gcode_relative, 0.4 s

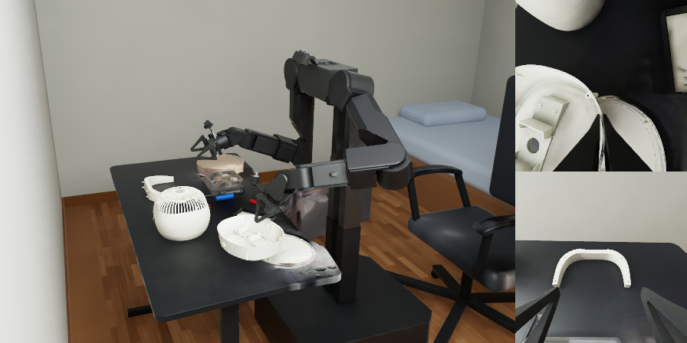R 438 -240 141, 94 -3 -34, -2 -100 3, 99. L 376 304 80, 45 -30 -84, -79 -57 -22, 3. Camera 908 1746 802, -32 -88 -34, -94 35 0

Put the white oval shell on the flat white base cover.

T1 G91 G1 X0.0 Y0.0 Z0.0 A0.0 B0.0 C0.0 S98.9
T2 G91 G1 X-41.6 Y-14.3 Z-2.5 A-0.2 B0.3 C14.6 S0.0
